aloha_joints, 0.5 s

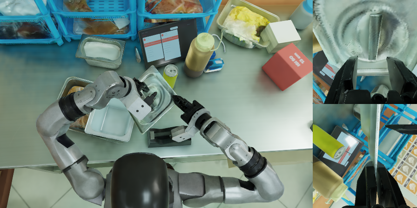R joints 11 -96 -54 -44 6 -4 41, 248 -97 237, 74 53 -41, 2 59 81, 2. L joints -113 56 -60 -4 -24 12 -82, 271 1 210, 21 -45 -87, -50 71 -49, 35. Camera -5 5 862, 35 -7 -93, -1 -100 7
[-1.972, 0.972, -1.054, -0.063, -0.420, 0.208, -1.439, 0.43, 0.191, -1.678, -0.934, -0.767, 0.107, -0.069, 0.710, 0.03]

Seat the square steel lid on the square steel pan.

[-1.987, 0.960, -1.047, -0.044, -0.425, 0.202, -1.439, 0.42, 0.174, -1.684, -0.941, -0.753, 0.101, -0.058, 0.716, 0.00]
